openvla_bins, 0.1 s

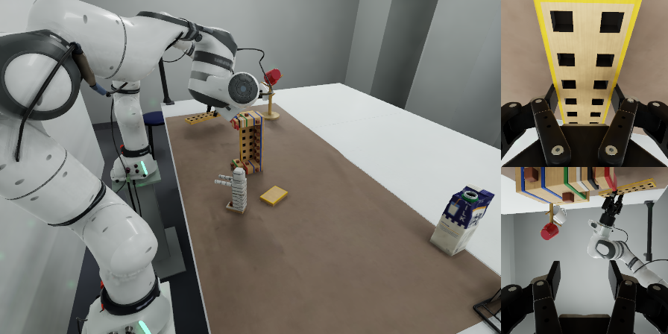R -35 -254 961, -5 -20 98, -100 3 -4, 55. L -228 -310 1566, -33 92 22, 68 39 -62, 64. Camera 647, 0 -85 -53

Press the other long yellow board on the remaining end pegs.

125 128 128 128 128 128 171 128 128 126 127 130 128 69
